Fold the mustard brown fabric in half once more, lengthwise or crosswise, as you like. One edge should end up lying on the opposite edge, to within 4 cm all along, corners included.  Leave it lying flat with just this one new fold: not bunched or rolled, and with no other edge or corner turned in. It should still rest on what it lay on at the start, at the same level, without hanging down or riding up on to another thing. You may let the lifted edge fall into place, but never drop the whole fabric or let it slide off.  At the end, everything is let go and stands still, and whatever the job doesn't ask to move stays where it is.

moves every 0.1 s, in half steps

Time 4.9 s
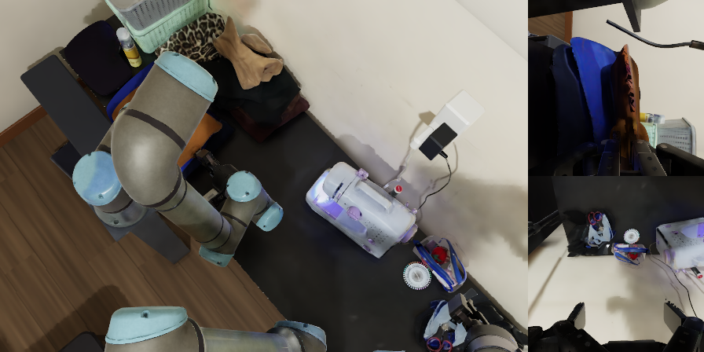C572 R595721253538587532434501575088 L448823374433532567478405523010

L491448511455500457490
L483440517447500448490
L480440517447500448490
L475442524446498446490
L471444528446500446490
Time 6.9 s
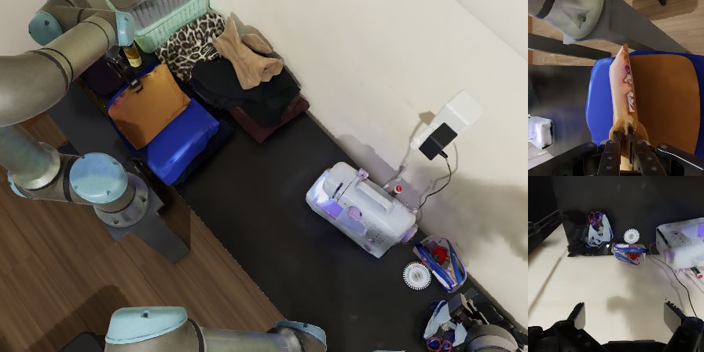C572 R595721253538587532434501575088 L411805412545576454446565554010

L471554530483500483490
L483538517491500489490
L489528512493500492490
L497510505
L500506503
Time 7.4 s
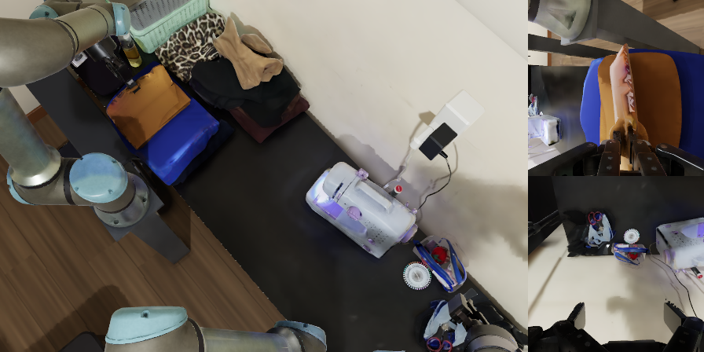C572 R595721253538587532434501575088 L407812415550570449451572549010

hold
hold
hold
L500498500500500500535
L498498501500500500535
L494490505500500500535
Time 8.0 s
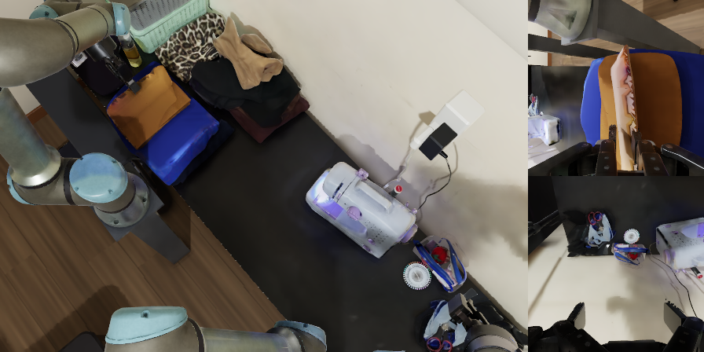C572 R595721253538587532434501575088 L407812415551569449451572549024

L489482512501500502526
L482458518505500503540
L477438522508500506540
L482414518520500517540
L486406512531500526531
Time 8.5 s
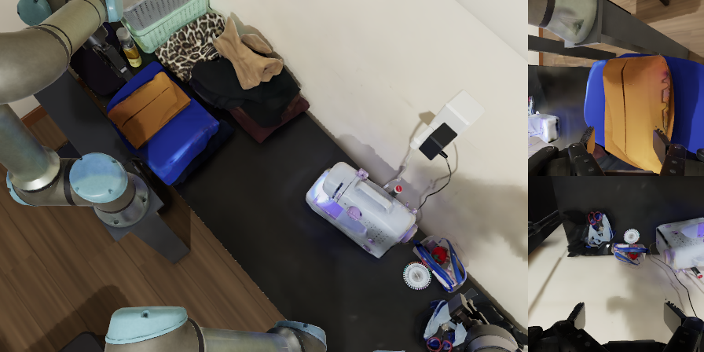C572 R595721253538587532434501575088 L403800419546577455446564555074

L498402501537500531519
L502406496536500530507
L506428492527500522500
L503448492520500517500
L502478496509500508500
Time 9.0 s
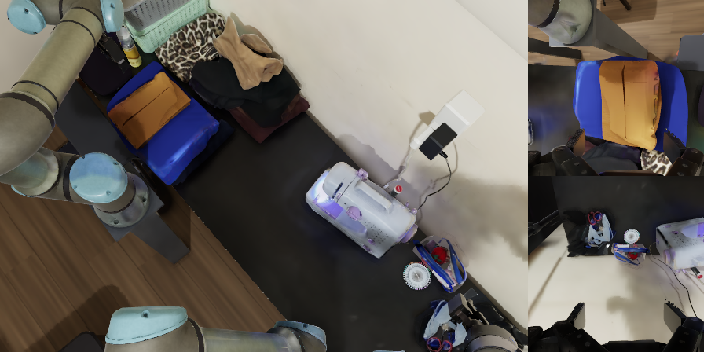C572 R595721253538587532434501575088 L404783418530592474437540566087

L502490499
hold
hold
hold
hold
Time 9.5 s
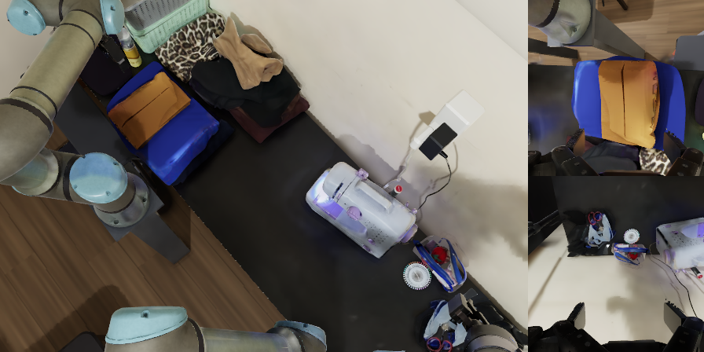C572 R595721253538587532434501575088 L404782418529592475436539567087

hold
hold
hold
hold
hold
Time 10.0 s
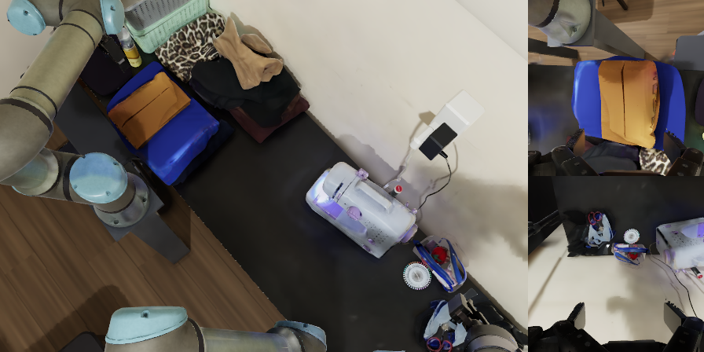C572 R595721253538587532434501575088 L404782418529592475436539567087

hold
hold
hold
hold
hold
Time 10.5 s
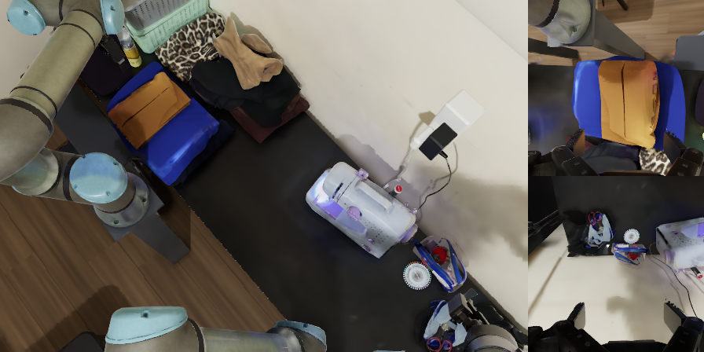C572 R595721253538587532434501575088 L404782418529592475436539567087

done
